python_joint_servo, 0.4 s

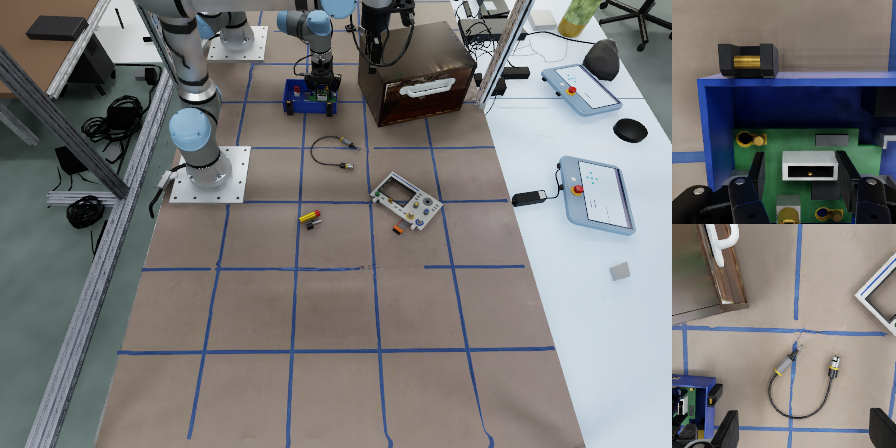R joints 91 -84 83 -89 -91 -1, 538 -232 342, -3 -2 -100, 5 -100 2, 88. L joints -121 -111 -115 -42 92 62, 390 -6 34, 0 -1 -100, -100 5 0, 52. Camera 436 -1136 1006, 0 49 -87, 100 -1 0
right.servo_j([1.594, -1.464, 1.443, -1.554, -1.587, -0.021])
right.gripper.move(0.088)
left.servo_j([-2.109, -1.938, -2.014, -0.731, 1.599, 1.077])
left.gripper.move(0.052)

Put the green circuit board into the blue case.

left.servo_j([-2.103, -1.942, -2.001, -0.741, 1.599, 1.081])
